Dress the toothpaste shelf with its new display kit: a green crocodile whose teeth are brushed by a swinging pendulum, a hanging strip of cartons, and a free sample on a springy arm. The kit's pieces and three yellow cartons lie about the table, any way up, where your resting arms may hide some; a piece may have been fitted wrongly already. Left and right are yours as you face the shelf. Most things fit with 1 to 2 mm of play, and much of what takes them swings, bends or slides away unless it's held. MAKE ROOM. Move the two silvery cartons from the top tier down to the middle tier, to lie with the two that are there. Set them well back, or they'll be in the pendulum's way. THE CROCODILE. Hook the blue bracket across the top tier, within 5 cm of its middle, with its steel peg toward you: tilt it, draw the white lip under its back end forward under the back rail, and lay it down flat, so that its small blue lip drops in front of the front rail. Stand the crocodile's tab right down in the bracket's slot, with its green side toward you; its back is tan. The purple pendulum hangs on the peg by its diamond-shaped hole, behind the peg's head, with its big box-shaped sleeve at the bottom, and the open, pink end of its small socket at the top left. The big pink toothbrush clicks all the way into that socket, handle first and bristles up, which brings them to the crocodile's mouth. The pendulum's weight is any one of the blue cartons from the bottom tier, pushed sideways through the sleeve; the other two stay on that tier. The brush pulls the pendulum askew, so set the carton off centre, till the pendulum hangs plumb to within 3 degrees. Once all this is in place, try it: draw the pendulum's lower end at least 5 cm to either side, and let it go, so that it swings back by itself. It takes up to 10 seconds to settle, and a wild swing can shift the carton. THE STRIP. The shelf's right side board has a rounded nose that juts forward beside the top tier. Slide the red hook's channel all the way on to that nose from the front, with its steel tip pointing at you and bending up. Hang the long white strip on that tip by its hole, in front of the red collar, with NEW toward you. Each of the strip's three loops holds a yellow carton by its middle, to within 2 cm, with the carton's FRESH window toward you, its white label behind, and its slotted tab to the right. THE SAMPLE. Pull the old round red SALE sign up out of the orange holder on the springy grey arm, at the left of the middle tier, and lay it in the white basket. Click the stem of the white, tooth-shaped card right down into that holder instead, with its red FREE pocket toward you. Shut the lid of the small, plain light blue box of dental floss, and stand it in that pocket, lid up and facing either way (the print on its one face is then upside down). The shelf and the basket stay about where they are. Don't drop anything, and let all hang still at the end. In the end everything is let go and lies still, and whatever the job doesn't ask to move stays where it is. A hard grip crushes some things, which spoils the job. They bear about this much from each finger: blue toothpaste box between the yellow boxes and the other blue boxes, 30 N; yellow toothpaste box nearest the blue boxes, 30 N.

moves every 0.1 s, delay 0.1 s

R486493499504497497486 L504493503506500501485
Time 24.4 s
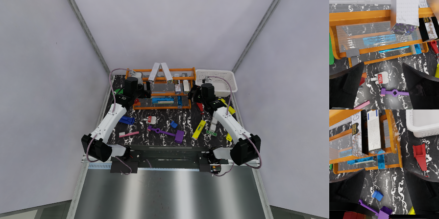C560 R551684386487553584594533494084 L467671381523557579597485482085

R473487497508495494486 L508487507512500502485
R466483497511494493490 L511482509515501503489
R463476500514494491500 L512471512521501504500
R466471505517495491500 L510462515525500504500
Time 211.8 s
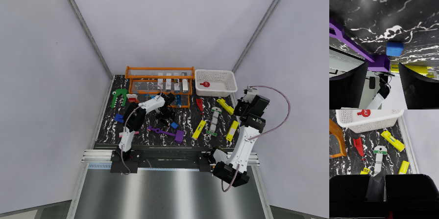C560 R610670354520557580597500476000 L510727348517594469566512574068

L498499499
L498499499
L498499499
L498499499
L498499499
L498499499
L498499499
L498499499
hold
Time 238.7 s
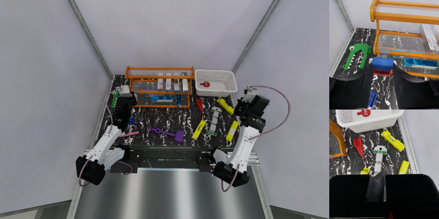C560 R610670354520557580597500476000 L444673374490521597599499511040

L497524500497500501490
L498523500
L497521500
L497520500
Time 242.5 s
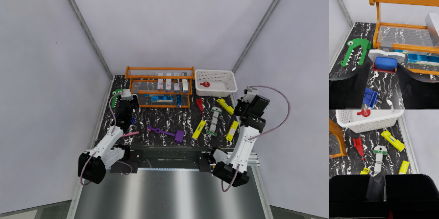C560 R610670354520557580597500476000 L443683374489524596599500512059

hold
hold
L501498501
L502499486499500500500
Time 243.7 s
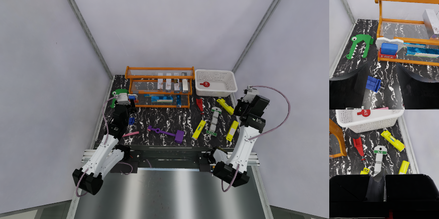C560 R610670354520557580597500476000 L440675362489526596599499511059

L494475542497508502500
L502493547494511503500
L505495544496511503500
L503485543500510502500
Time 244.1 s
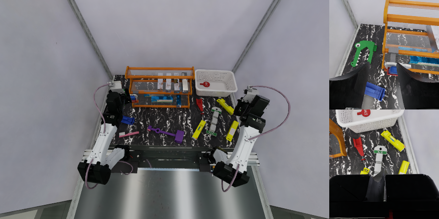C560 R610670354520557580597500476000 L435670375491532594599500510059

L500472543504508502500
L498469543505506502500
L500475533505505502500
L501478528505505502487
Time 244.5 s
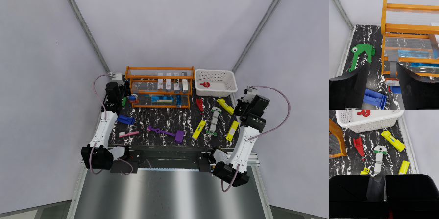C560 R610670354520557580597500476000 L434668387495536593600500505059

L500479524505504502487
L498477524505504502490
L498479523505503502500
L499482518504503502500
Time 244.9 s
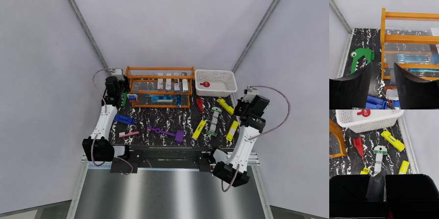C560 R610670354520557580597500476000 L433666394498537593600500503047

L500484515504503503500
L500484514504503503500
L499485513504502503500
L499485514503502502500
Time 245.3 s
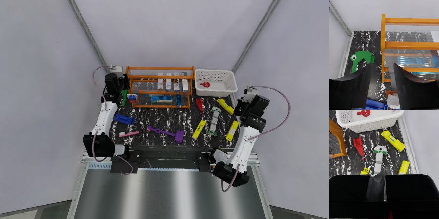C560 R610670354520557580597500476000 L433665398499536593600500501047

L499486513503502502500
L499487510503502502500
L500489506503502502500
L500490504503502502500
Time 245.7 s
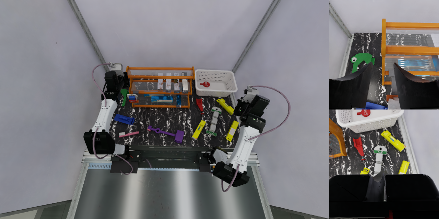C560 R610670354520557580597500476000 L432664401499536593600500501047

L501489503503501502500
L500489503503501502500
L500489503503501502500
L500489503503501502500
L500489503503501502500
L500489503503501502500
L500490503503501502500
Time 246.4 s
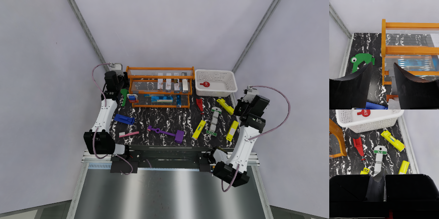C560 R610670354520557580597500476000 L432664401499536593600500501047

L501493503
L501497502
L501498502
L501498502
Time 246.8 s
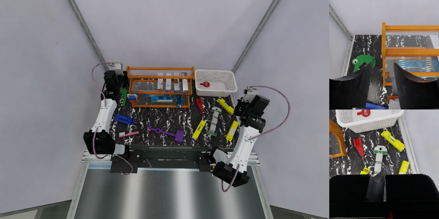C560 R610670354520557580597500476000 L432662401499535594600502500047

L501498502
L501498502
L501498502
L501498502
L501498502
L501498502
L501497501
L501497501
L500497501
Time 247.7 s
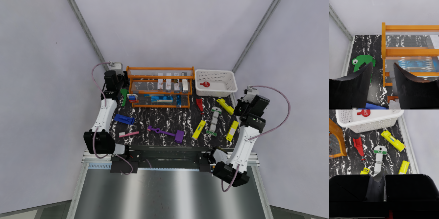C560 R610670354520557580597500476000 L432662401499534594600502500047

L500498500
L501498500
L500498500
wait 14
L502500510500500500493
L503500518501501500493
L504501521501501500495
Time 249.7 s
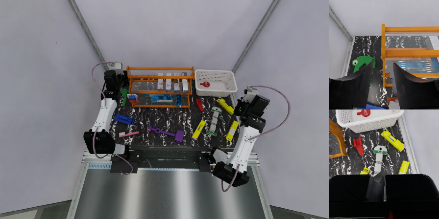C560 R610670354520557580597500476000 L432661402500533594600502500043

L504507521
L504509517
L503506515
L503504511
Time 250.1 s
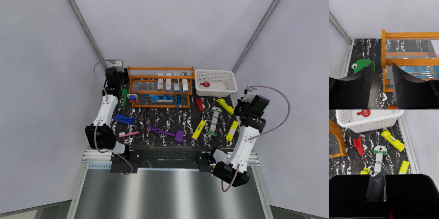C560 R610670354520557580597500476000 L432662408500533594600502500041

L503504510
L503504510
L503504511
L503506511
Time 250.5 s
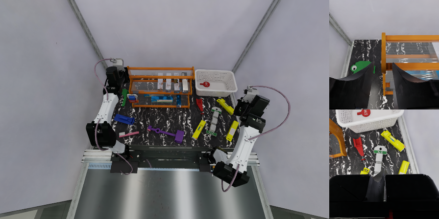C560 R610670354520557580597500476000 L432663411500532595600502500041

L503507510
L503506508
L503505505
L503504503
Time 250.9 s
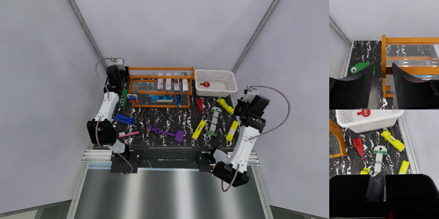C560 R610670354520557580597500476000 L432663413500532595600502500041

L503504502
L503504502
L503504502
L503504502
L503504502
L502504502
L502504501
L502503501
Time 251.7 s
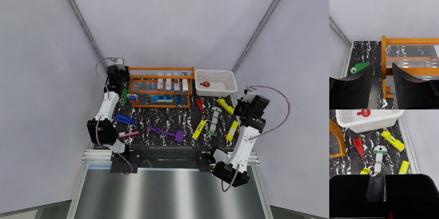C560 R610670354520557580597500476000 L432663414500532595600502500041

L502503500
L502503500
L502503500
L502503500
L502503500
L502503500
L502503499
L502503499
L502503499
L502503499
L502503499
L502503499
L501503499
L500503499
L500503499498499500460
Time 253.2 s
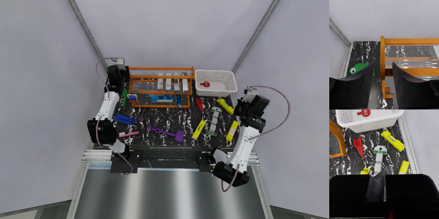C560 R610670354520557580597500476000 L433664414500532595600502499041

L499503499498499500460
L500503499498500500474
L500503499498500500491
L500503499498500500490
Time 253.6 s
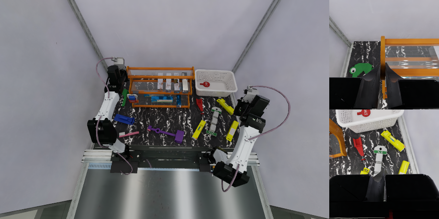C560 R610670354520557580597500476000 L433663414500532595600502500010

L500503499498500500490
L500503499
L500503499
L500503499
L500503499
L500503499
L500503499
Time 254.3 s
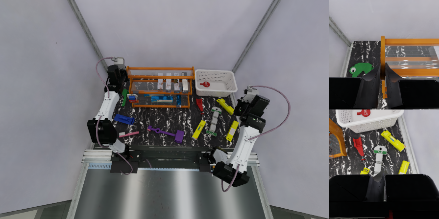C560 R610670354520557580597500476000 L433663414500532595600502500010

L500503499
L500502499
L500503499
L500503499
L500503499
L500503499
L500503499
L500503499
L500502499
L500502499
L500502499
L500502499
L500502499
L500502499
L500502499
L500502499
L500502499
L500502500
L500502500
L500502497
L500503494499498500490
L500503491
L501504488
L502504485499497500490
L502504482499497500490
L502505482499497500490
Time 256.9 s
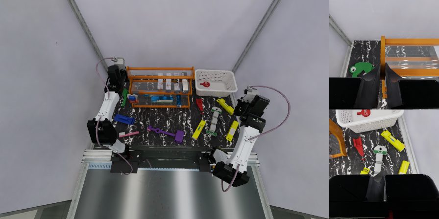C560 R610670354520557580597500476000 L433663413498533595600502501010

L503505482
L502505486
L503505486
L503506485
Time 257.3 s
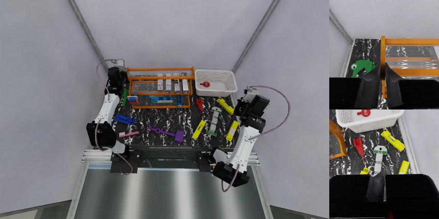C560 R610670354520557580597500476000 L433663410496532594600502504010

L503506486
L503506489499499500490
L503506494
L503505495
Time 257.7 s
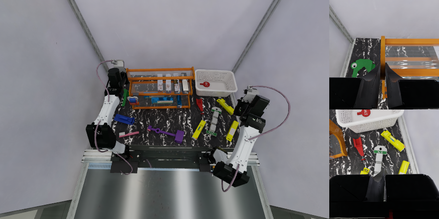C560 R610670354520557580597500476000 L433663409495532595600502505010

L503505495
L503505495
L503505495
L503505495
L503505495
L503505495
L502505496
L502505498
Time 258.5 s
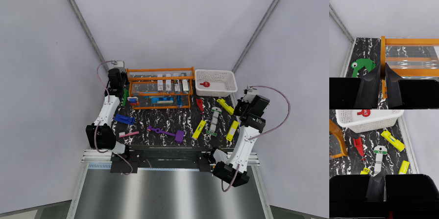C560 R610670354520557580597500476000 L433663408494532595600502505010

L502505498
L503505498
L502504499498500500530
L502504500498500500530
L501502501498500500527
L500501503
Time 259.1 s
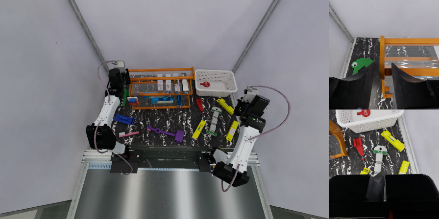C560 R610670354520557580597500476000 L434663408494532594600502506038

L500499488497500500500
L500496474496500500500
L497493462496498499500
L492492456496496497500
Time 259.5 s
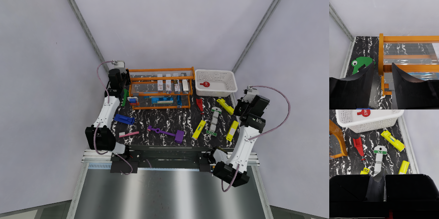C560 R610670354520557580597500476000 L434663404495535594600503505039

L484497458493493492500
L478498462492489488500
L474503464489486484500
L471505464488484482500
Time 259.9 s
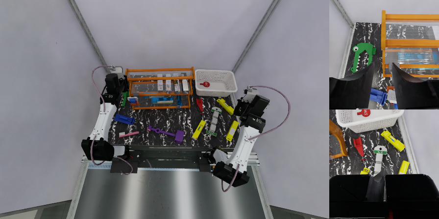C560 R610670354520557580597500476000 L433665389493547588600500507039

L474504466488483481500
L478500468490482481500
L482499471492482482500
L484501474492481483500
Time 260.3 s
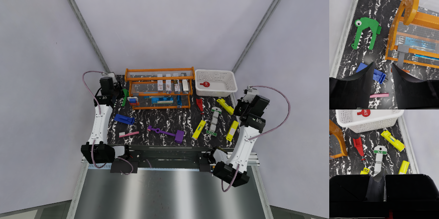C560 R610670354520557580597500476000 L425672377488565575597491524039

L485505478492479484500
L486507481493478485500
L487510484493477486500
L486513486492476487500
